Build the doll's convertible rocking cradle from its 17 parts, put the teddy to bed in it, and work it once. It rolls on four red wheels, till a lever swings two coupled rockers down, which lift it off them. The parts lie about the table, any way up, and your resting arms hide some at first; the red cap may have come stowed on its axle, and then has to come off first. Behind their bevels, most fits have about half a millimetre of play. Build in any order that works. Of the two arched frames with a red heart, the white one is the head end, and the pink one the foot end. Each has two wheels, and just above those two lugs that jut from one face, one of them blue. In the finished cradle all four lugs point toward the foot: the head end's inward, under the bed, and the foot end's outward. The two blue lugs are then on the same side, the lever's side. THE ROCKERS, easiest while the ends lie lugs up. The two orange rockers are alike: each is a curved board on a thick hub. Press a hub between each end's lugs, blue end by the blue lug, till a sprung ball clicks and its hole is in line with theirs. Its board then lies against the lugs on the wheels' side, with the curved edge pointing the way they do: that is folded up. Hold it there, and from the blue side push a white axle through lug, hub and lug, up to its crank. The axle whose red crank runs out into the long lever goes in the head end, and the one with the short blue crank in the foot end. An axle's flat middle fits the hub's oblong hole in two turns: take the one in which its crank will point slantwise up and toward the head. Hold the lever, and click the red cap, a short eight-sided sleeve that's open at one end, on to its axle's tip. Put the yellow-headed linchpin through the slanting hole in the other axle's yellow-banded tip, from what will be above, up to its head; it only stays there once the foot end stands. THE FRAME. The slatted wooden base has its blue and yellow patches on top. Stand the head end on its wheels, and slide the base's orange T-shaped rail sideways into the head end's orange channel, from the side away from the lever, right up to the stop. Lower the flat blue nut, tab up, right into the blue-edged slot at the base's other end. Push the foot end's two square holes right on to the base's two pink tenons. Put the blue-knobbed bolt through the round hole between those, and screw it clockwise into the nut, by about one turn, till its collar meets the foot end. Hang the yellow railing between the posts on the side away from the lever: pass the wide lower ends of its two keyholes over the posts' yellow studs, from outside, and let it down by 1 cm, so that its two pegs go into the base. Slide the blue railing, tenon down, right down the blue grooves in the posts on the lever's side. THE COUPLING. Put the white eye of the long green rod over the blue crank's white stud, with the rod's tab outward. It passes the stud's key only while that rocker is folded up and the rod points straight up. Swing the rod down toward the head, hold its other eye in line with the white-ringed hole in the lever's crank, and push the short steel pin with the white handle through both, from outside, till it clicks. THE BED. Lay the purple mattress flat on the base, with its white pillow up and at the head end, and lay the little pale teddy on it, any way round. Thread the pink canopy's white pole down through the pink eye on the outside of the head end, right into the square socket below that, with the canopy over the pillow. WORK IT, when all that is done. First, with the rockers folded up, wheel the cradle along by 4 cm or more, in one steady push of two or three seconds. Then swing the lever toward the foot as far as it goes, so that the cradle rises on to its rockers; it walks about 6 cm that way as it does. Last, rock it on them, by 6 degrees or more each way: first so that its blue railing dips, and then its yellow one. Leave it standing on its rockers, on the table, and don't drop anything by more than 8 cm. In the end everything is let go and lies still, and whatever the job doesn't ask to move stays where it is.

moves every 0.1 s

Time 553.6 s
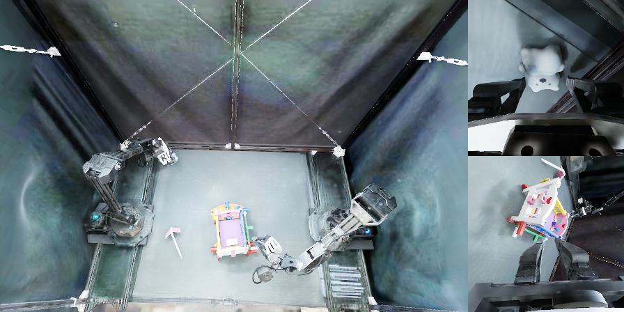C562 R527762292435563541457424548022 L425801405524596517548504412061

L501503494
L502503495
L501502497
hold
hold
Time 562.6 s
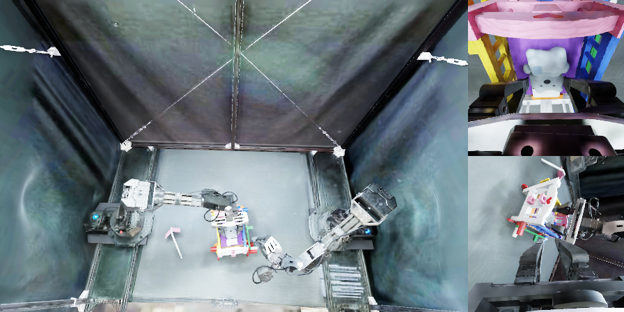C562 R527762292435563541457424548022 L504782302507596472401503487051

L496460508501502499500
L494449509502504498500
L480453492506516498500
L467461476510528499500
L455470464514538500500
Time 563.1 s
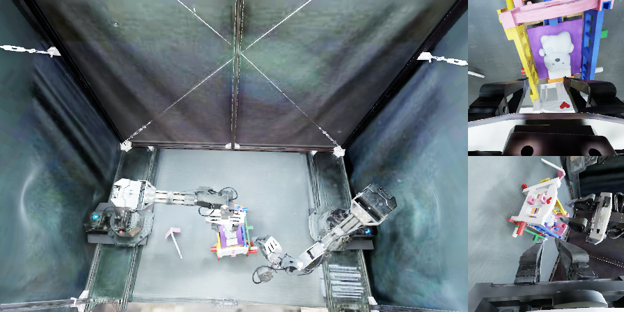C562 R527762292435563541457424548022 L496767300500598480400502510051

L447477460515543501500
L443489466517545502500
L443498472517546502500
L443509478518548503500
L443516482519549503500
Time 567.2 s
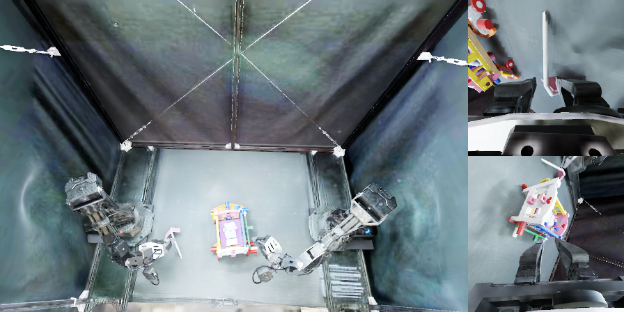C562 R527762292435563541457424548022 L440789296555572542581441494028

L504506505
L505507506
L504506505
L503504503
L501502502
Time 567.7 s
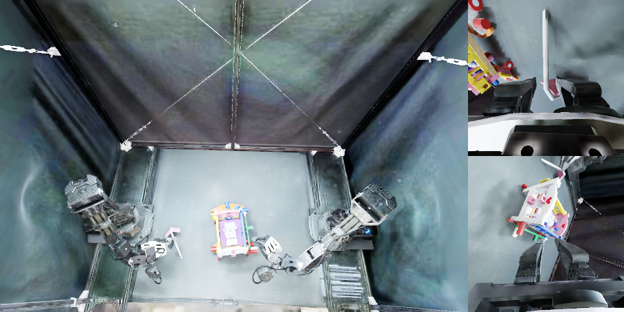C562 R527762292435563541457424548022 L442791298555572542581441494028

L500501502
hold
hold
hold
hold
hold
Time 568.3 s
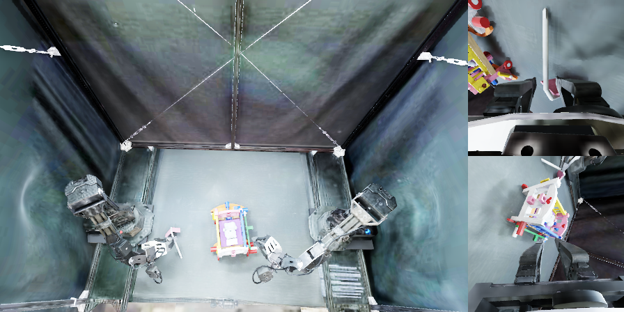C562 R527762292435563541457424548022 L442791298555572543581441495028

hold
L500500499500500499472
L500500499500500499472
L500500500500501500486
L499501500501501500494
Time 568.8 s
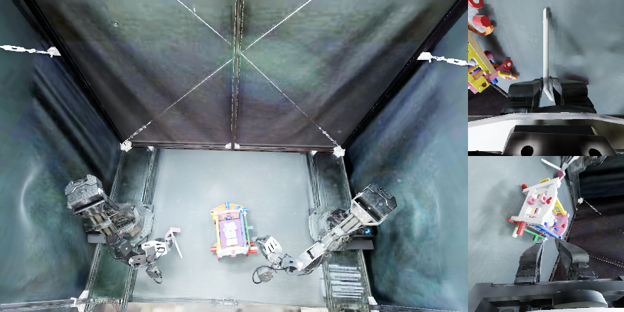C562 R527762292435563541457424548022 L442791298555572543580441496007

L499501500501501500494
L499501499501501500494
L500490500
L500479500
L506466495501501500494
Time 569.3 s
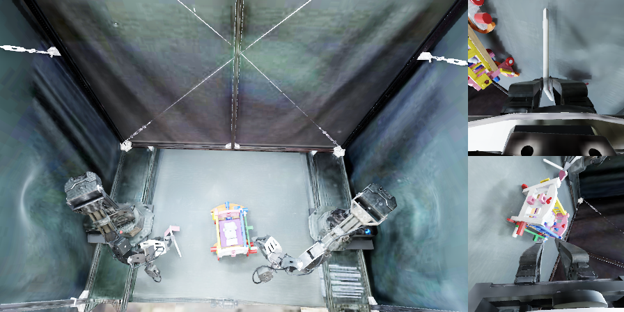C562 R527762292435563541457424548022 L442787299555571544581441493007

L512458489502503500494
L527457480507506499494
L540459473511508499494
L549461470515509499494
L553461470516509499494
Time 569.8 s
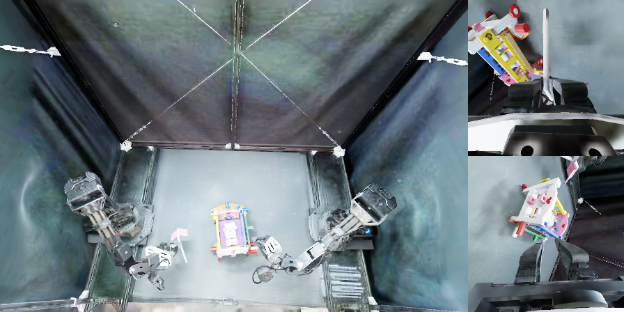C562 R527762292435563541457424548022 L455771289560565548580446474007

L555461473517509500494
L556460474518508500494
L557460478519507500494
L558460481520506500494
L559459485521504501494
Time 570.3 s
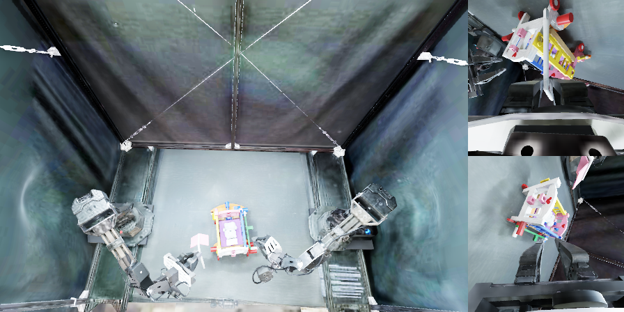C562 R527762292435563541457424548022 L478758279564551557576462448007

L560458488522503502494
L561457494523501503494
L561456498524499504494
L555462506523497505494
L549467511521496505494
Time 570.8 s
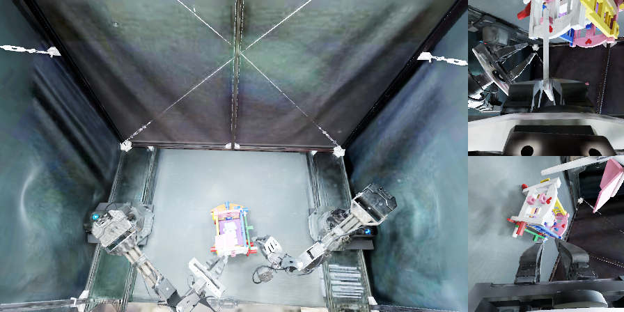C562 R527762292435563541457424548022 L503745277561533572578493437007

L531481513513497502494
L515493513505498499494
L505497509
L502497506
L501494505
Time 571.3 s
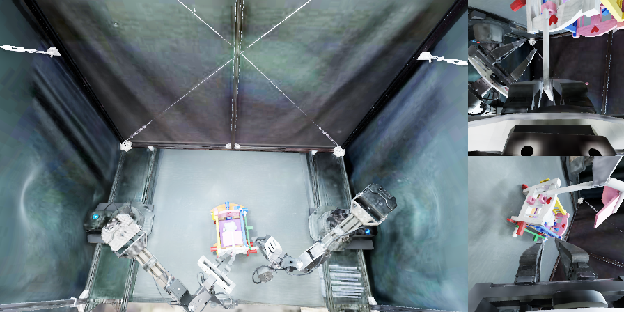C562 R527762292435563541457424548022 L508746280559528576579500439007

L502491504
L502491504
L502490504
L502490504
L502490504
L501491504
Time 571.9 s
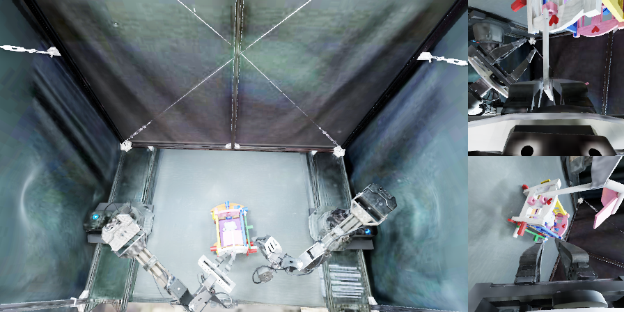C562 R527762292435563541457424548022 L508746281559528576579500439007

L501492503
L500492501
L500493500
L500495499
L500497499
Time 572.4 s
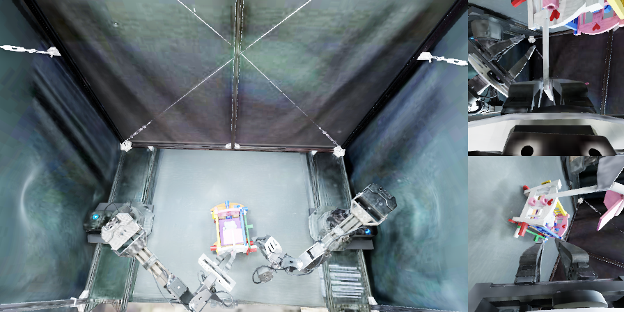C562 R527762292435563541457424548022 L509744282559527576579499439007

L500498499
L500499498
hold
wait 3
L499502502
L499503505
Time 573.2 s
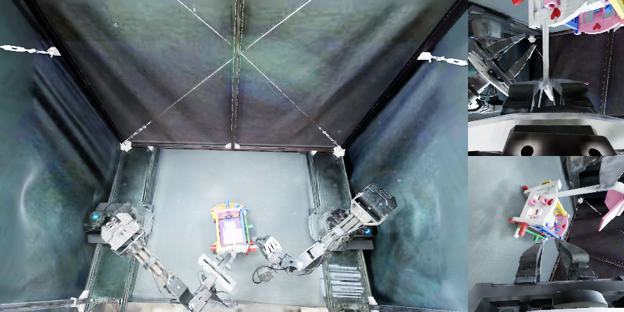C562 R527762292435563541457424548022 L509744282559527576579498439007

L499504508
L498504508
L499503508
L499502505
L500502504
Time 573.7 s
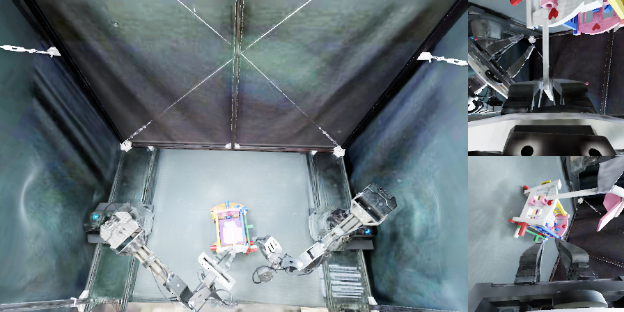C562 R527762292435563541457424548022 L508744283559528575579498438007

L499502503
L499502503
L500502503
L500501503
hold
hold
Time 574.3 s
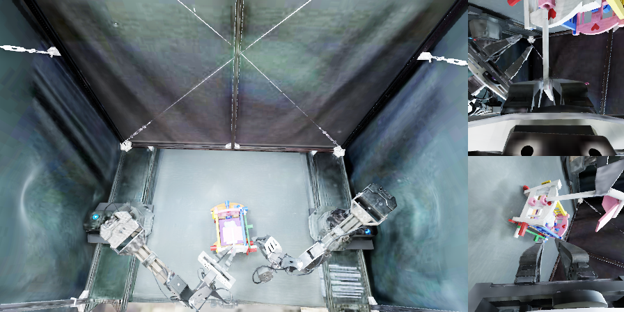C562 R527762292435563541457424548022 L508745284559527576579499439007

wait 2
L500503500
L500506500
L500508499
L500510498
L500513498
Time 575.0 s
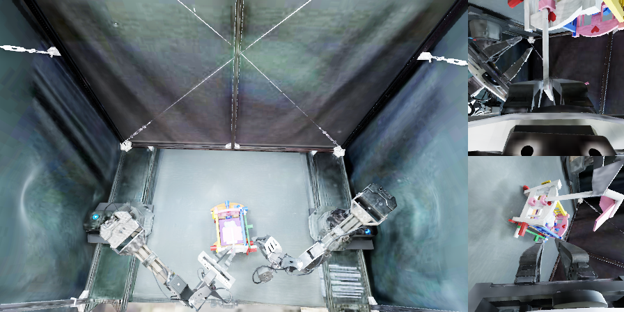C562 R527762292435563541457424548022 L508746284559527576579497439007

L501516499
L502517498
L501519498
L501521497
L501518498
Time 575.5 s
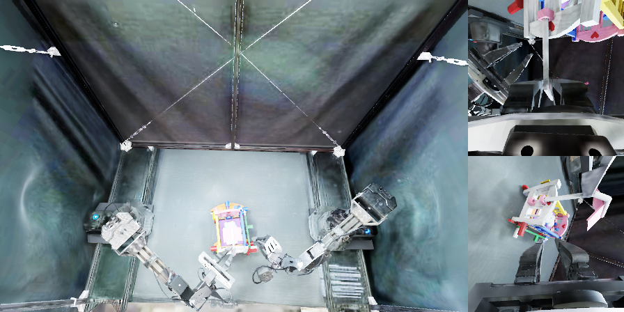C562 R527762292435563541457424548022 L508749284560527576579497439007

L501518499
L501517499
L500514498
L500511499
L501509499
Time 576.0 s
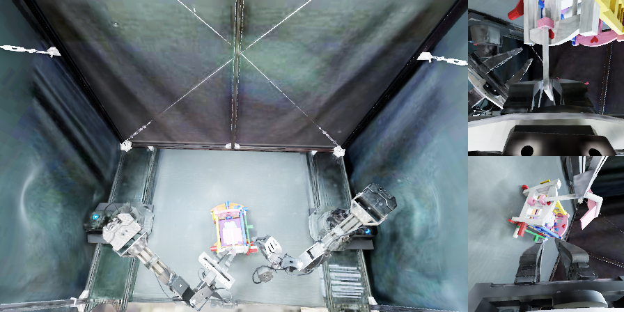C562 R527762292435563541457424548022 L508752284560527575579497439007

L500509499
L500509499
L500507499
L500504499
hold
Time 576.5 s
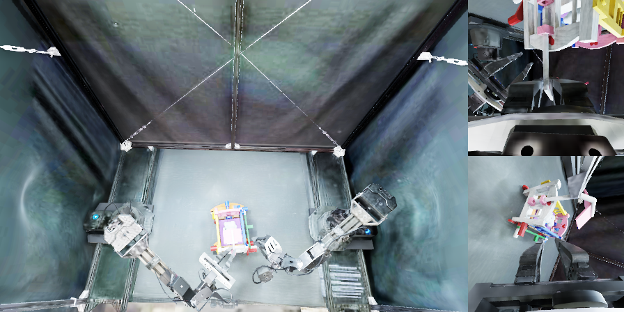C562 R527762292435563541457424548022 L508754284559527576579498439007

hold
hold
L500503498501499500495
L501504498502498501495
L501506497
L501503497
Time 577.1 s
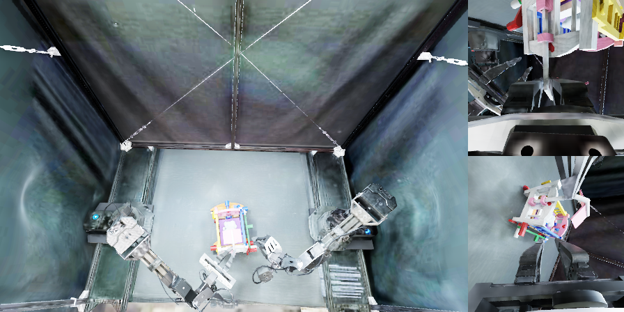C562 R527762292435563541457424548022 L508756284557527577580501440007

L501503497
L501504498
L501505497
L501505497
L501502498
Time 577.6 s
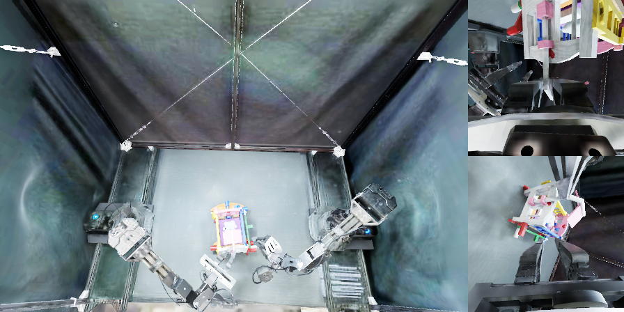C562 R527762292435563541457424548022 L508758284557526578580501441007

L500501498
L500501498
L500501498
L500501498
L500501498
L500501498
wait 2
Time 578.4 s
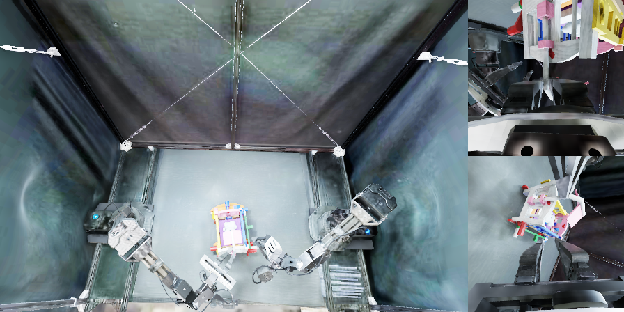C562 R527762292435563541457424548022 L508758283558526577580500440007

hold
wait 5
R505509492495495495506 L500502500500500500523
R510518485489490491506 L500501500499500500523
R517522472480484489500 L493497491500500500516
R520522464474481489500 L486490482
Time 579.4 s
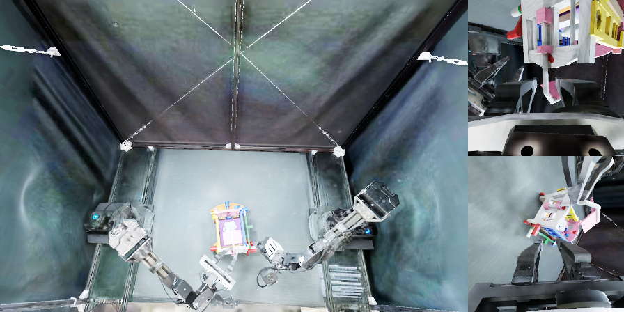C562 R531768285437575522442437552027 L507760283557527578580501440027

R518510457470480496500 L478487477496496497500
R516501455469481502500 L473486476491492494500
R517500451470481505500 L472488496481482489500
R518503448470480506500 L472492514474475486500
R519508452473482508500 L474492527469469484500
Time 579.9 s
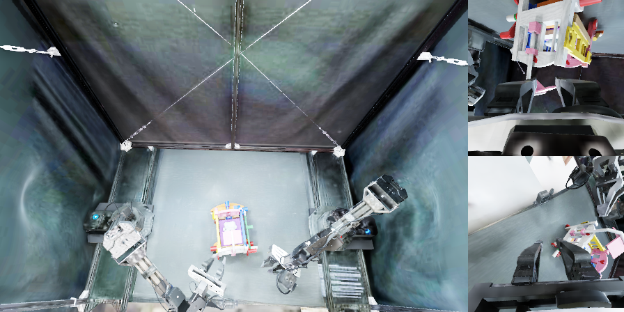C562 R538769263436570468426457553027 L495760279543539581590480462027

R518509457475486509500 L475491532466467483500
R515507471482491509500 L475491533465466482500
R510507485490496508500 L484491522477478488500
R508507494491500509500 L482494521478479489500
R502509505495507510500 L478496523474475486500
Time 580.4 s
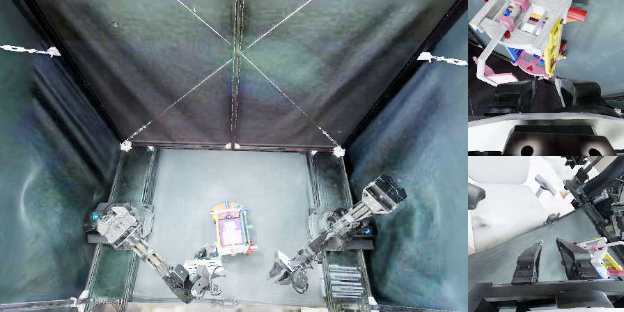C562 R542769254432552447426457553027 L486760289522562575590458509027

R499508508499508507500 L485494519480480489500
R496510514502512509500 L485495523478479489500
R495514514506514514500 L479498524473474486500
R495516512510515519500 L476496529468469483500
R498517521520518520500 L476497531467467482500
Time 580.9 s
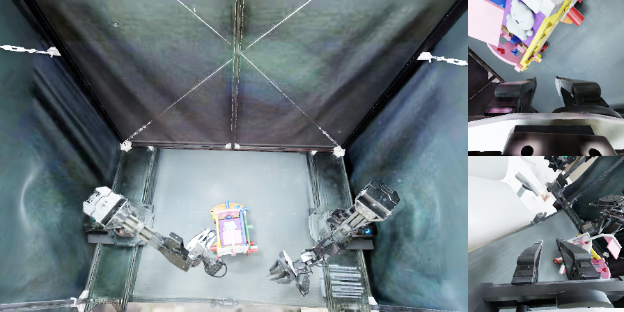C562 R540771257416536460446440559027 L477761299511584552567455558027

R500516532529521520500 L476498530466468482500
R496515538532524518500 L475499528466468482500
R491513539532526517500 L476499528467468483500
R491509536532527515500 L480500524471472485500
R495508534533527513500 L483500521475475486500
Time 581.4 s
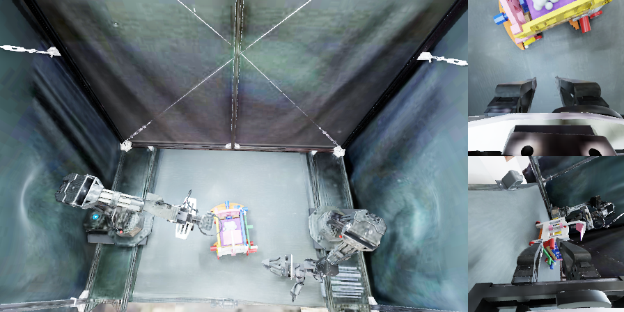C562 R536777273402517510487405529027 L465761312519598511515486598027

R502506528530524510500 L489499513482482490500
R507504524527521508500 L494499509487488493500
R509502516520515505500 L498499503493495496500
R508501511514510503500 L501499502497498498500
R505500506507505502500 L502499500
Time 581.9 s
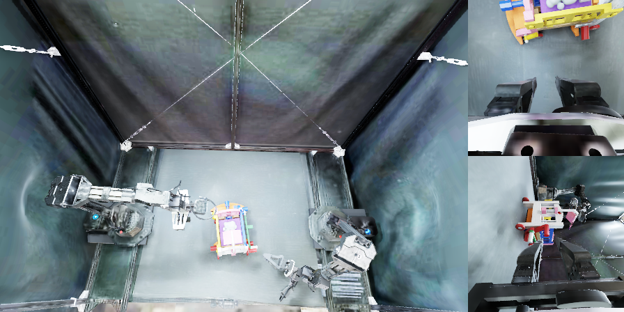C562 R538778280407501536499400500027 L462761315525597500500500600027

R503500503504502501500 L503499500
R502500501 L503499500
R502500501 L503499500
R502500501 L502499500
R502500500
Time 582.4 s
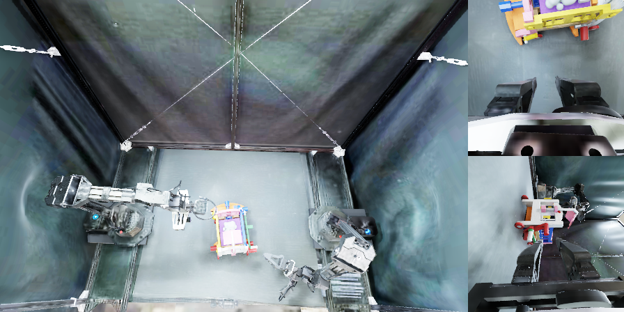C562 R538778281407500537500400498027 L462761315526597499501500600027

R502501501
hold
hold
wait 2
R495501503
R489502505
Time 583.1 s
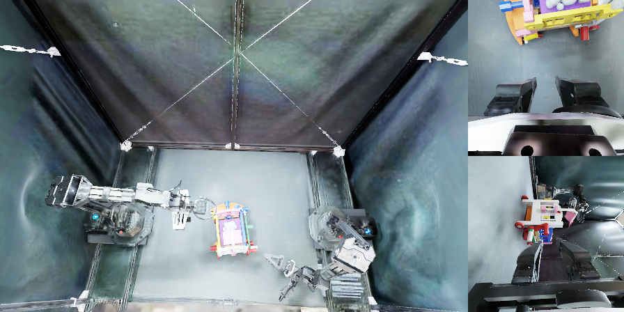C562 R538778281407499537500400497027 L462761315526597499501500600027

R482503509
R478503511
R479502509
R481501507
R484501505
